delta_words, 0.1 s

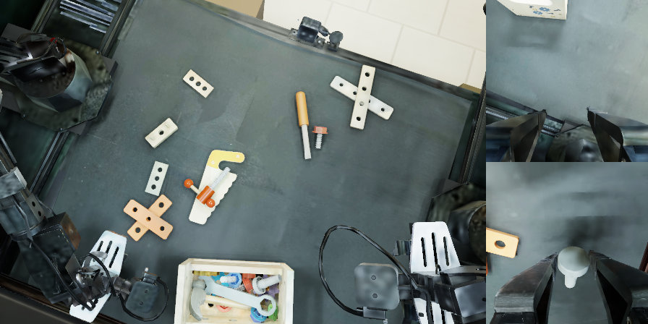R -262 742 -80, -1 100 -1, -35 -1 -94, 30. L 240 570 -67, -9 100 0, -3 -1 100, 47. Camera 779, 0 98 18, 100 0 0

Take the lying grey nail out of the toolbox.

R down 3 tipleft 1 close 12 L right 0 tipaway 0 open 1
